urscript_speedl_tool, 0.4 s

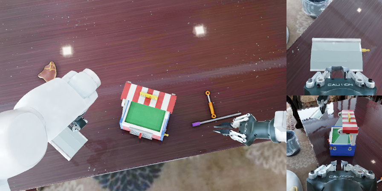R 227 970 263, -74 64 20, 26 0 97, 12. L -241 1046 289, -25 97 -6, -75 -15 65, 26. Camera 1148, 0 93 36, 100 0 0

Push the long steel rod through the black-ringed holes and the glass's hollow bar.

speedl(in_tool([0.000, 0.000, 0.000, 0.00, 0.00, 0.00]), a=5) # right
rq_move(223) # right
speedl(in_tool([-0.007, -0.035, -0.038, 0.09, -0.10, -0.71]), a=5) # left
rq_move(255) # left
